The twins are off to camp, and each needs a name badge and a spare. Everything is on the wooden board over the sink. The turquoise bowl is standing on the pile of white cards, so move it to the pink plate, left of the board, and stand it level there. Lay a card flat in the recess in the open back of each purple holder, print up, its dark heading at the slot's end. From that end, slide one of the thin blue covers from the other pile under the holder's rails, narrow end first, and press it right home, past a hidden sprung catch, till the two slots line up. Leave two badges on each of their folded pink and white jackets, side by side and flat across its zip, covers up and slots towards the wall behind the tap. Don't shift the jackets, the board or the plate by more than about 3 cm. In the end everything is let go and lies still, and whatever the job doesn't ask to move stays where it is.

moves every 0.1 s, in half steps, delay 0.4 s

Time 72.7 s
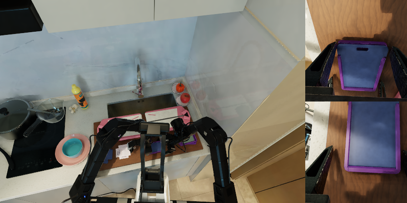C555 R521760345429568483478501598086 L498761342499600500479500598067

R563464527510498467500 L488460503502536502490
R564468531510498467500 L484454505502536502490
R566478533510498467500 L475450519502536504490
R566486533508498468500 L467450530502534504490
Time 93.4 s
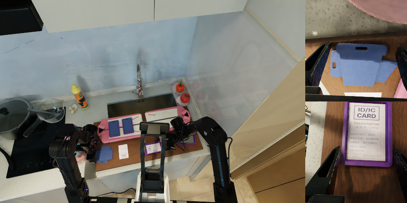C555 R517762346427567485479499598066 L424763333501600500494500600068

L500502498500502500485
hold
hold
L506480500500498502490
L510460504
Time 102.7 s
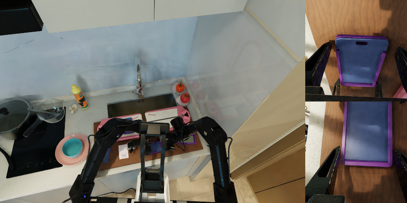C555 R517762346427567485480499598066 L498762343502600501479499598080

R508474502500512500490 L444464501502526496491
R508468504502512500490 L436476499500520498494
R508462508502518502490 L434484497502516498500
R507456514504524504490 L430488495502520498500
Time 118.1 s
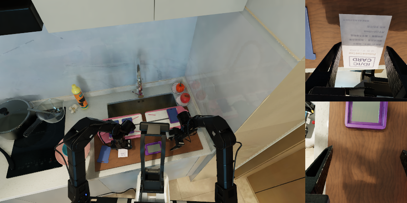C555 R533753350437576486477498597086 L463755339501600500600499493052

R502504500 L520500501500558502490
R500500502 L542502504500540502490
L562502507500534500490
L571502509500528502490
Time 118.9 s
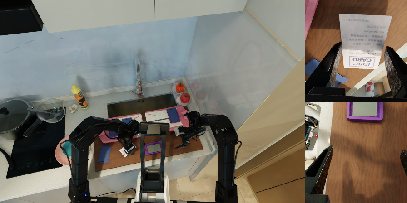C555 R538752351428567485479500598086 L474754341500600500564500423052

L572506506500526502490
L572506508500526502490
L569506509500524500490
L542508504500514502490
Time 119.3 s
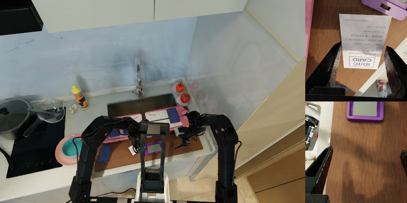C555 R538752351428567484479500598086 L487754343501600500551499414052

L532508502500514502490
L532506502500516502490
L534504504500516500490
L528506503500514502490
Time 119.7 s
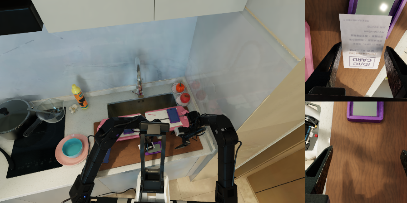C555 R538752351428567484479500598086 L499755344500600500536499407052

L522504501500510502490
L514504499500508500490
L508506502500506500490
L504510504500506500490
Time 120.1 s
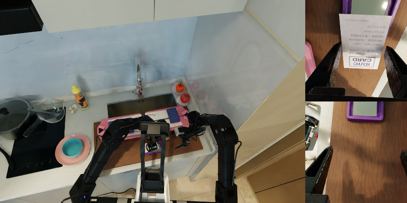C555 R538752351428567484479500598086 L505755345500600500528499404052

L506512506
L504514504500504502490
L504512504500504502490
L500506504
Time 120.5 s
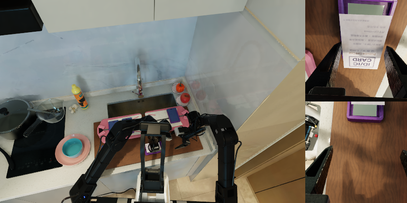C555 R538752351428567484479500598086 L507756345500600499523499403052

L498502504
L496500502
L496498502
L496498502
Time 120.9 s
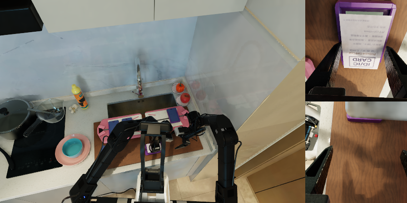C555 R538752351428567484479500598086 L508758345500600499520499402052

L498498502
hold
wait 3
L498506500
L498512498
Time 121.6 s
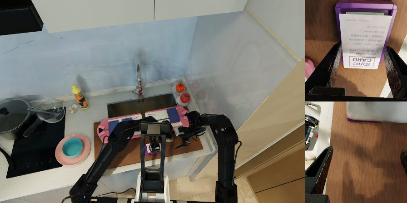C555 R538752351428567484479500598086 L508758345500600499520499402052

L498512496
L500510496500498500490
L502506498
L502504500
L502502500500500500514
L502502500500500500513
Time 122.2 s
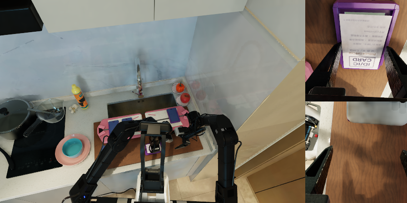C555 R538752351428567484479500598086 L508760345499600499520499402052

L500502500500498500509
hold
hold
hold
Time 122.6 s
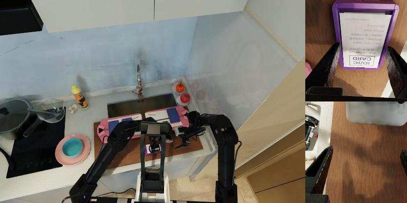C555 R538752351428567484479500598086 L508760345499600499520499402064

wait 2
L492480496500510500500
L484460493500520500500
L459462488500526498518
L439470485502528496518
L437478485500520498510
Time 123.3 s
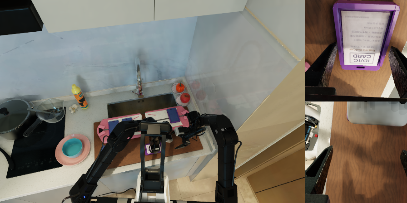C555 R538752351428567484479500598086 L507760345499600499517499402064

L433482487500518500500
L431486485502522498500
L429488481500520498500
L429490481500520498500
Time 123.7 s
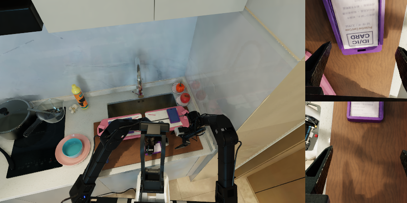C555 R538752351428567484479500598086 L498756342499600499501499400082

L427490482502524498500
L429492481502522500500
L429490481500520500500
L429492481500522498500
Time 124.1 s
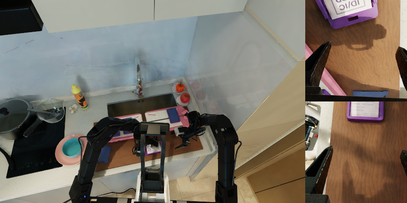C555 R538752351428567484479500598086 L486756339500600499485499401082

L431492481500520498500
R486506495 L429492481502520498500
R474512491 L427494482502522498500
R467516488 L431494481502520500500
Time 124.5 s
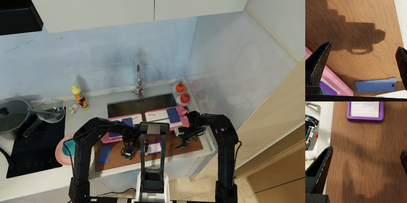C555 R538752351428567484479500598086 L472755336499600499467499405082

R459524484 L431494481502520500500
R451526482 L429494479500522498500
R449526480 L431494479500520500500
R457524484 L441494485502518500500
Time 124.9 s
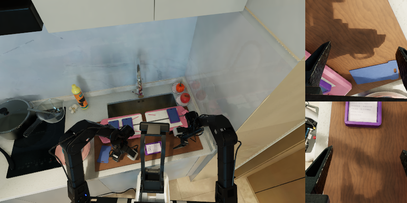C555 R534753350427567485479499598086 L458755332499600499453499412082

R465520488 L451496486502516498500
R471516489 L459496490502512500500
R477514489 L467496490502510500500
R486512491 L478496493500508498500
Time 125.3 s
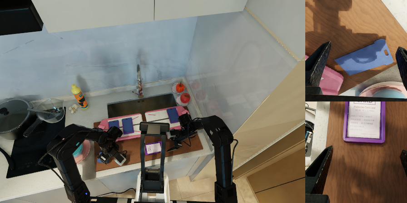C555 R525757348427567485479499598086 L446755329499600499438499421082

R490510492 L482498495500510500500
R490508494 L484498495500512500500
R490508494 L486500493500512500500
R492508494 L486498495502510500500
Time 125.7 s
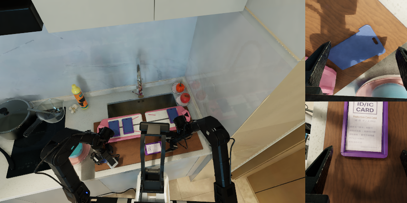C555 R520760347427566485479499598086 L439755327500600499431499427082

R492508494 L486498495500512500500
R492508494 L486498495500510500500
R496506496500502498466 L492500496500540498500
R498506496500502498466 L498500496500572498500
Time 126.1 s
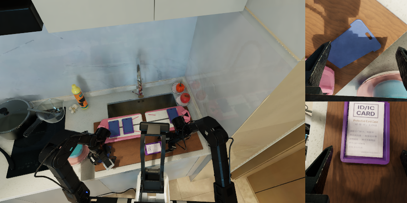C555 R518761347427566485479499598086 L436755326499600500425499434082

R500504496500500498479 L500498498500578500500
R500502496500500500487 L500498498500578500500
R500502496500500500487 L500498498500546500500
R500502496500500498487 L500500498500510500500
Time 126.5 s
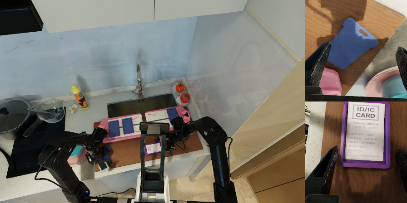C555 R517761346427567485480499598066 L434755326500600500409500458082

R502502496
R502502496
hold
hold
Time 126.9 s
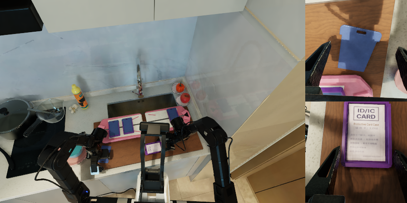C555 R517761346427567485480499598066 L434755326500600500400500492082

L502520496
L502542496
L502544494496502500500
L502536490494504500500
L500524494
L500520496
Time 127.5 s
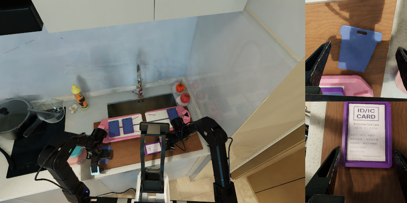C555 R517761346427567485480499598066 L435758326500600501400501492082

L500514498
L500512498
L500508498
L500504498
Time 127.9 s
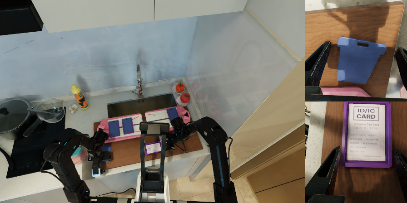C555 R517761346427567486480499598066 L435762325500600500400500493082

L500504498500500500468
L500504498500500500468
L502504496498500500481
L502504496498500500484
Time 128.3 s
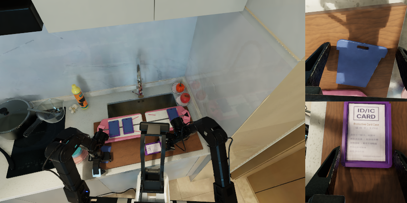C555 R517761346427567485480499598066 L435763325500600500400500493076

L500504496498500500484
L500504496498500500484
L500504496
L500504496
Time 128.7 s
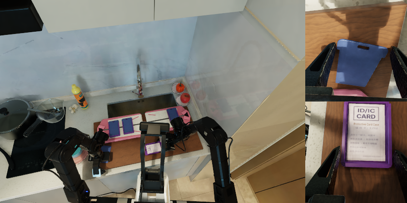C555 R517761346427567485480499598066 L434763325500600500400500493067

L502486498
L502468498
L502450500
L502440510
L502460510506456500490
L502482508506410500490
L502494504504398500490
L500496502502398500490
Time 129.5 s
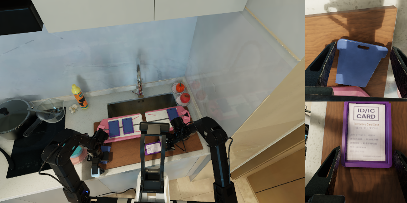C555 R517761346427567485480499598066 L435756324500600498401500486067

L500498502500398500490
L500498502500398500490
L500498502500398500490
L500498502500396500490
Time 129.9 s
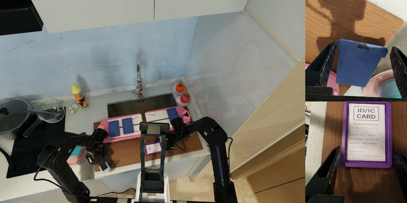C555 R517761346427567485480499598066 L435755325500600499431500427067

L500498502500396500490
L500498502500398500490
L500500502500398500490
L500500502500398502490
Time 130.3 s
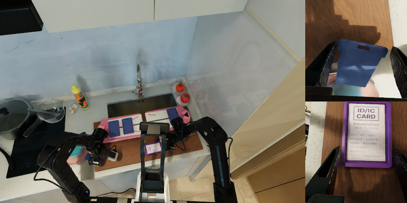C555 R517761346427567485480499598066 L435754325501600500504500400067

L500500502500396502490
L500498502500398500490
L498498502500398500490
L498498502500396500490
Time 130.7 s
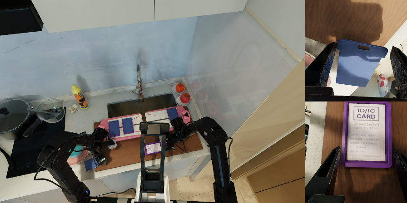C555 R517761346427567485480499598066 L434754325500600500574499433067

L498498502500396500490
L498498502500396500490
L498498502500396500490
L500498500502396500490
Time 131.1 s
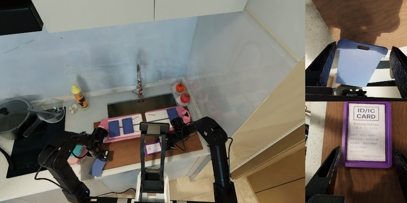C555 R517761346427567485480499598066 L434754325500600500600500505067

L500498500500398500490
L500498500500398500490
L516500507502430502490
L535500512502462504490
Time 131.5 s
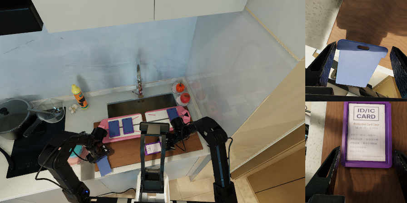C555 R517761346427567485480499598066 L434755325500600499566500576067

L557500517500474504490
L569500523500478504490
L555502517500488504490
L555504515500488504490
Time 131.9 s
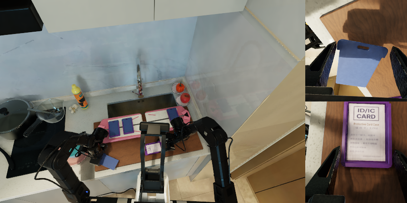C555 R517761346427567485480499598066 L437754326499600500515500599067

L563502517500480504490
L565502519500486502490
L565504519498484504490
L561504519498482504490
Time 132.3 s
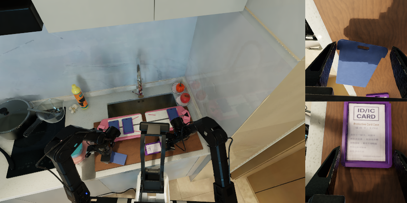C555 R517761346427567485480499598066 L450754330496600501497499600067

L559504517500486504490
L535504510500492504490
L528504507498492502490
L526504509498486504490
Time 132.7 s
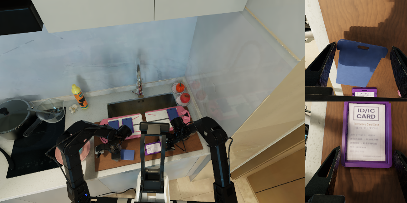C555 R517761346427567485480499598066 L462754334494600500483499598067

L531504511500488502490
L524504509500492502490
L518502505500494502490
L512500503500496502490
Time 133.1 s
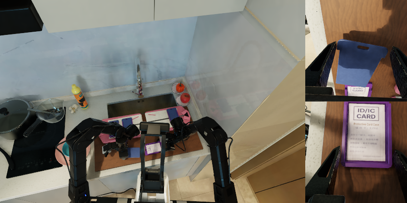C555 R517761346427567485480499598066 L467755335492600499475499597067

L510504504500494502490
L510508504500492502490
L510512504500492502490
L510510504500492502490
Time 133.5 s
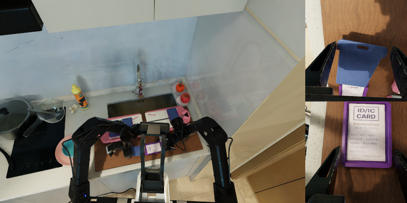C555 R517761346427567485480499598066 L470755336491600498470499595067

L506506502
L504502502
hold
hold
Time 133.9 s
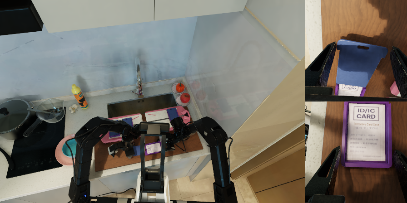C555 R517761346427567485480499598066 L472757337490599497464499593067

hold
L504506500502498502490
L506514498502496502490
L512514499
L516510503
L518508501
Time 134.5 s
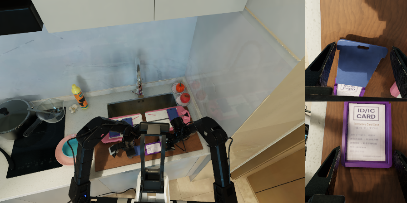C555 R517761346427567485480499598066 L473758337490599498462498593067

L520504503500500498490
L522504503500500496490
L526504505502500494490
L534506506502500490490
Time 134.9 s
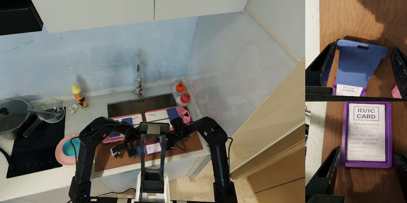C555 R517761346427567485480499598066 L475760337490599498462498592067

L540506508502500490490
L545506512502500492490
L551506510502500492490
L553506509500500494490
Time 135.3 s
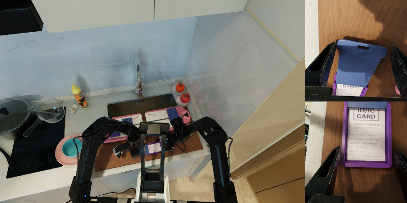C555 R517761346427567485480499598066 L480761338493600499462499592067

L547504510
L532504506
L526504507
L524502507
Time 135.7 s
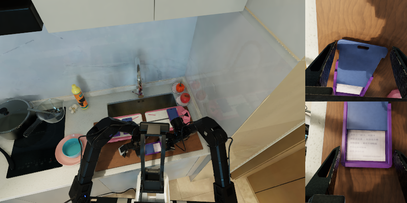C555 R517761346427567485480499598066 L488761340498600500462500592067

L524502507502500498490
L524502507
L520500505
L520500505
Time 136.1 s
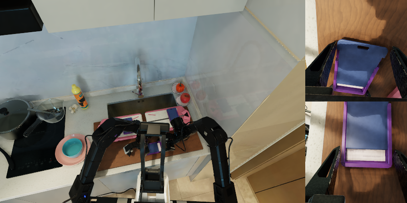C555 R517761346427567485480499598066 L493762341497600499462500592067

L522500505
L516500505
L516500505
L512500505
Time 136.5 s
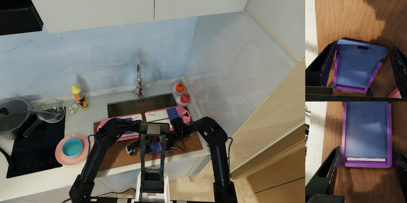C555 R517761346427567485480499598066 L496762342497600499462500592067

L510498506502500494490
L510498506502500494490
L510498506502498494490
L510498506
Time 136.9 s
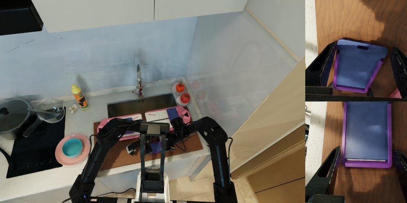C555 R517761346427567485480499598066 L496762342496600499462500592067

L510498506
L510500506
L510500506
L510498506
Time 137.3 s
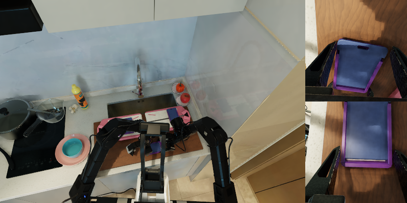C555 R517761346427567485480499598066 L496762342497600499462500592067

L508498506
L508498506
L508498506
L508498506
L508498504
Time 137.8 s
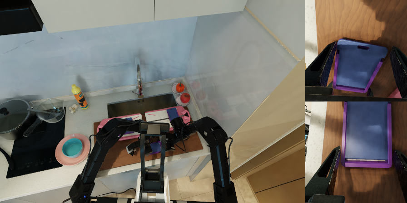C555 R517761346427567485480499598066 L496762342497600498462500592067

L508498504
L506498504
L506498504
L506498504
L506498504
L506498504
L506498504
L506498504
L506498504
L512500503
L516500503502500500490
L520498503
R496500500 L522500503
R494500498 L520500501
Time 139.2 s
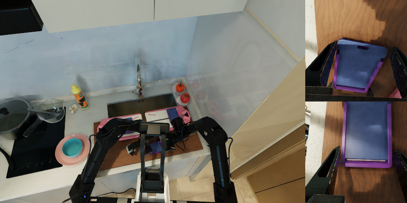C555 R518761346427567486480499598066 L496762342498600499462500593067

R494500498 L520500501
R494500498 L514500501504498494490
R494500498 L508498502504498494490
R492500498 L510498502502498494490
